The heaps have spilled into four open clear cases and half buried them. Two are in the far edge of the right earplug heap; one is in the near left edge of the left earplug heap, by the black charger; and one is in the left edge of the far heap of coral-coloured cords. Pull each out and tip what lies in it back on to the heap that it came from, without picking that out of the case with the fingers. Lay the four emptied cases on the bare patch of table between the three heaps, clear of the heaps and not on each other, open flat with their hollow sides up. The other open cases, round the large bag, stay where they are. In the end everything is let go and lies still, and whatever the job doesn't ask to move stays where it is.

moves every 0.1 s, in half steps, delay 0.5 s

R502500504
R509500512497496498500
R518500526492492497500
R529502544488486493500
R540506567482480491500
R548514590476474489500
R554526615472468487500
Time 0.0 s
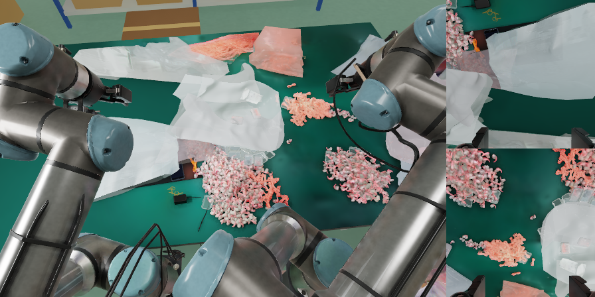C556 R577632376498588548400501495088 L421630368498587549400499499088

R556542642468462483500
R556562666464456481500
R549584689461450479500
R536610709460446477500
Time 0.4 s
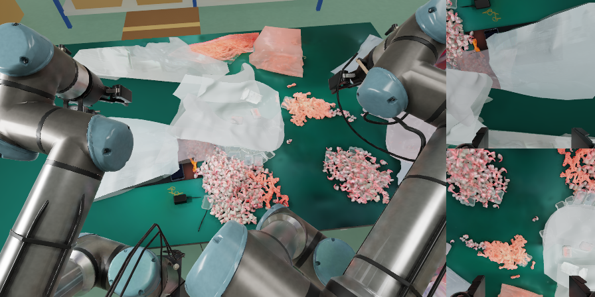C556 R580632381498590542401503489088 L421630368498587549400499499088

R521638723458444476500
R510616674467456481500
R493638680468454479500
R477660682467452478500
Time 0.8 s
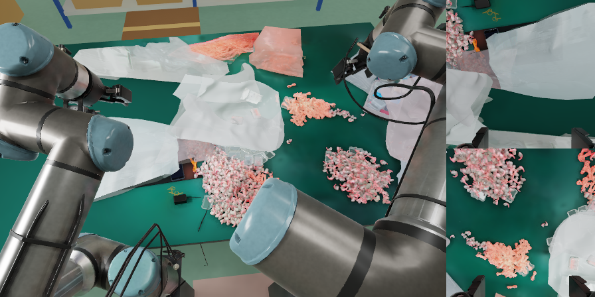C556 R587637398498596529404506472088 L421630368498587549400499499088

R460690695465446477500
R463658654472456481500
R447676655471454478500
R434692648471454478500
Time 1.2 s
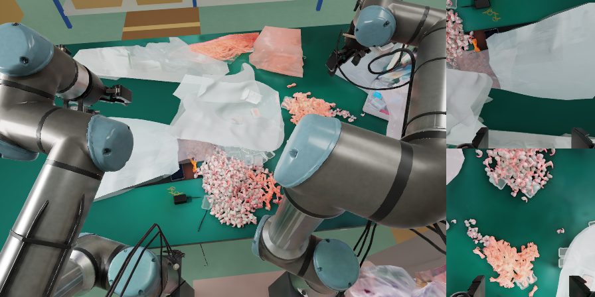C556 R590652422502599513413508451088 L421630368498587549400499499088

R444654615478464483500
R432674614476460482500
R423684607476460482500
R415696601476458479500
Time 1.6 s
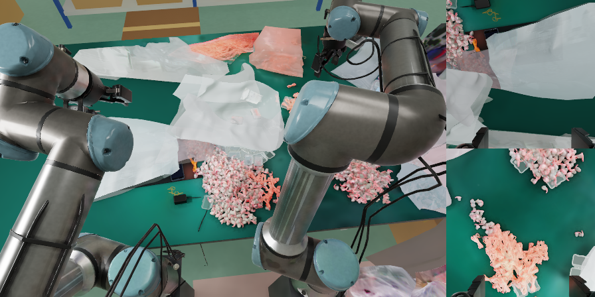C556 R586672443510600501425508434088 L421630368498587549400499499088

R409698592476458479500
R414684575479462482500
R427654558482468484500
R445616541487478490500
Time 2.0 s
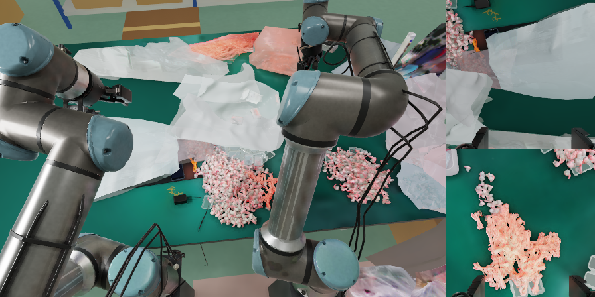C556 R578692458518598493438505422088 L421630368498587549400499499088

R464574525492486494500
R479544514495492496500
R490522507
R496510505
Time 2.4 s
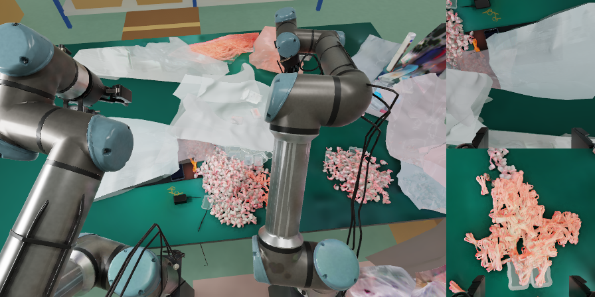C556 R567717469528595486454501411088 L421630368498587549400499499088

R498506503
hold
hold
hold
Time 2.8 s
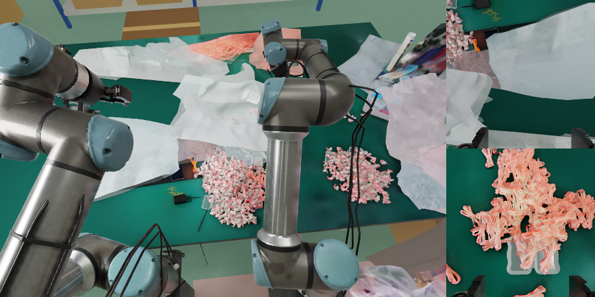C556 R564724471531594485458500409088 L421630368498587549400499499088

hold
hold
hold
R505506494
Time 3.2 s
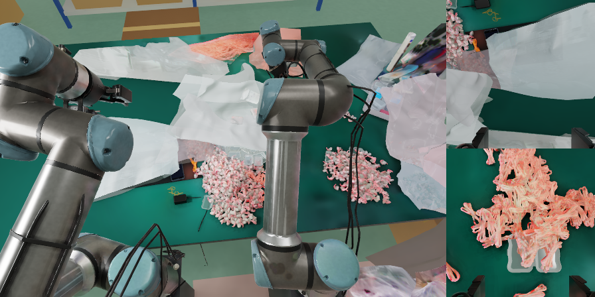C556 R563725471531594485458500409088 L421630368498587549400499499088

R508512489
R512518484
R516522482
R516522482
R516524482
R515526484
R515528484
R512528487
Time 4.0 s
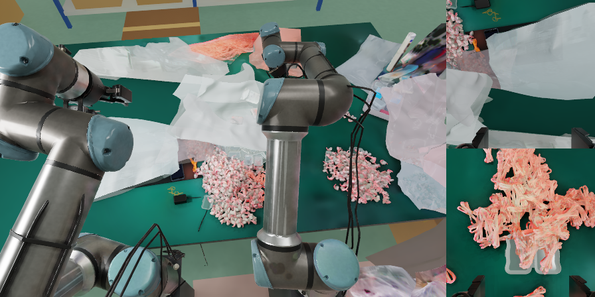C556 R564727470531594485458499409088 L421630368498587549400499499088

R511528488
R509526492
R508522493
R506518495
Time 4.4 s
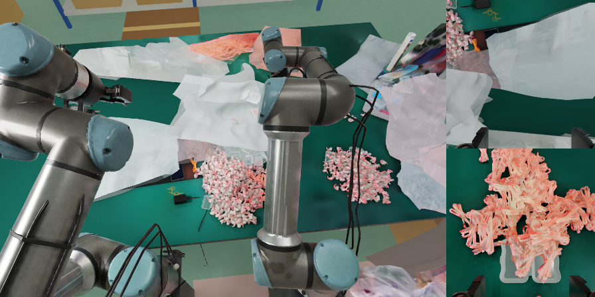C556 R566731468531594485458499409088 L421630368498587549400499499088

R505516496
R504514498
R504512498
R504508498500498500460
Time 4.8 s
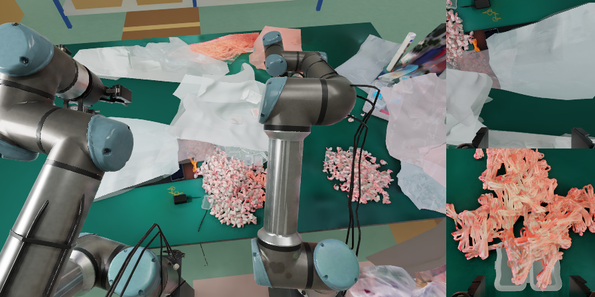C556 R567734467531594485458499409088 L421630368498587549400499499088

R504504498500498500460
R501502498500498500460
hold
R501500498500500500460
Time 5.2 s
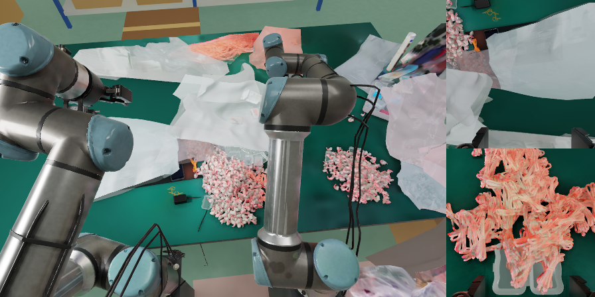C556 R567735466531594485458500409088 L421630368498587549400499499088

R501500498500500500460
R501494498500500500460
R501486498
R501466498
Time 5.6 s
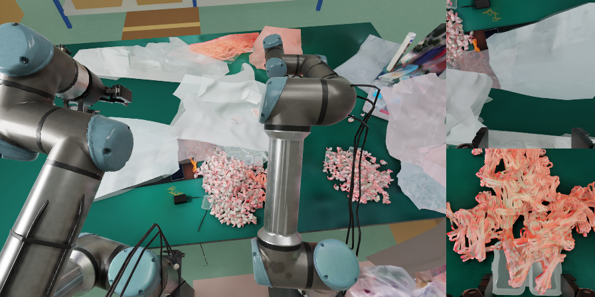C556 R567736466531594486459500409073 L421630368498587549400499499088

R501446498
R512420504
R526402509
R524418508
R520438507
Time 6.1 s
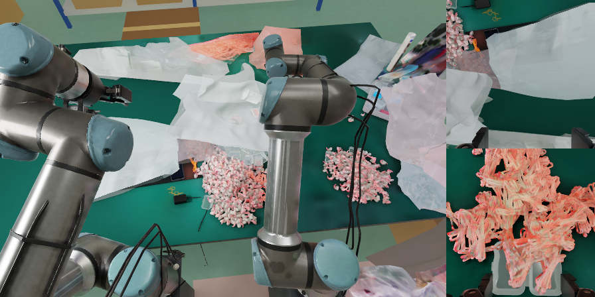C556 R567736466531594485459499409073 L421630368498587549400499499088

R512462504
R506478502
R503486502
R502490501
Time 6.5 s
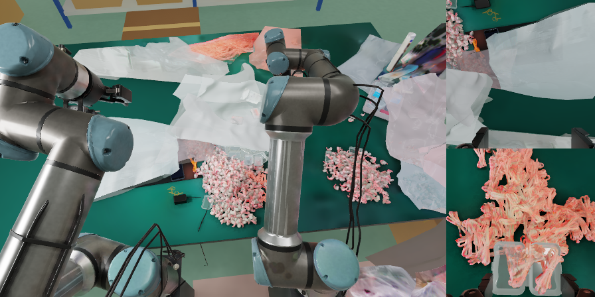C556 R569727466531594485459499409073 L421630368498587549400499499088

R502492501
R502494501
hold
hold
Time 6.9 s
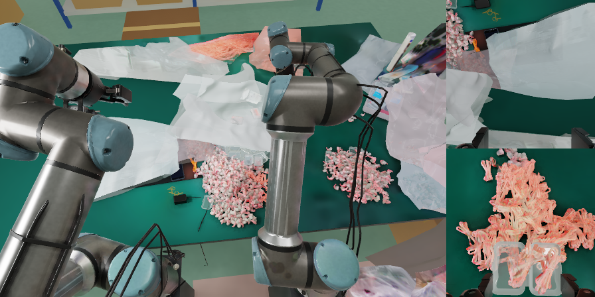C556 R570723467531594485459499409073 L421630368498587549400499499088

hold
hold
hold
R501502498506500515490
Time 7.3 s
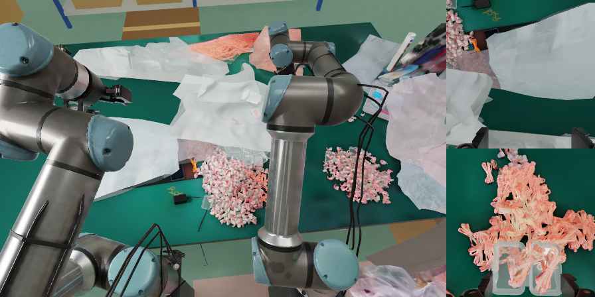C556 R571722467531594486459500409073 L421630368498587549400499499088

R501500498515500531490
R501498496521500546490
R502496494525500554490
R502494494526500559490
R504492495527500560490
R504490495529500562490
R504490495531500563490
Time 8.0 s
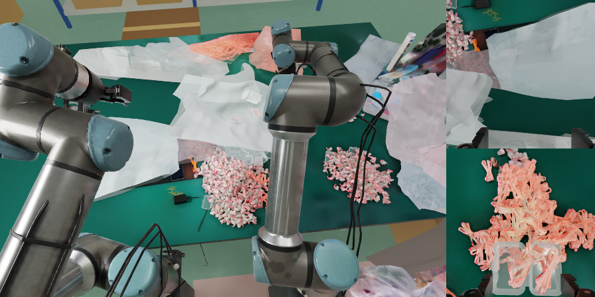C556 R571722467521597490459500409073 L421630368498587549400499499088

R504490495531500563490
R504488495529500564490
R504488495529500564490
R504488495529500564490
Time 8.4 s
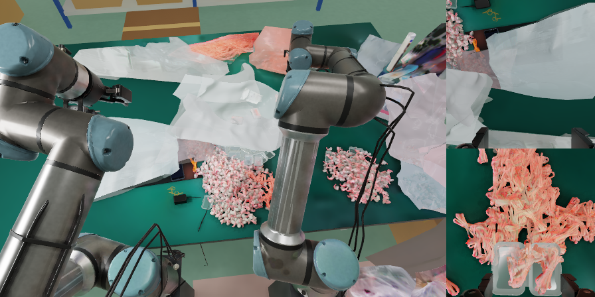C556 R571721466500600499459499409073 L421630368498587549400499499088

R505488494528500563490
R505486494529500562490
R505486494529500562490
R505486494531502563490
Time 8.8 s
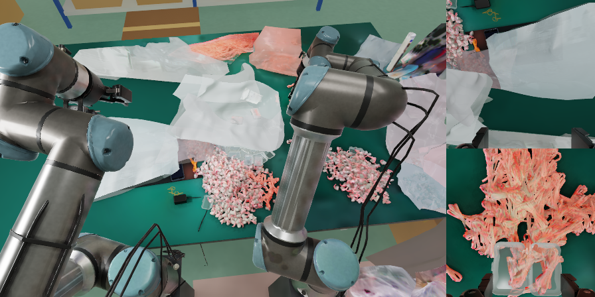C556 R572720466473596512459499409073 L421630368498587549400499499088

R505486494529502564490
R508490493529502564490
R508490493529500564490
R508490493528500563490
